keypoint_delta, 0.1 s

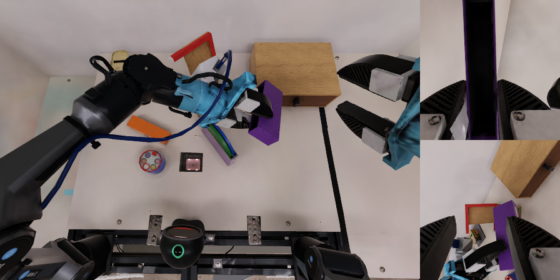R 214 267 155, -26 57 78, 39 80 -45, 55. L 103 377 160, 87 49 -4, 49 -86 13, 30. Camera 585, -1 96 28, 100 1 0

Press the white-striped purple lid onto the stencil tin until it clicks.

R501528525503496505444502476 L498494534507466513534443488
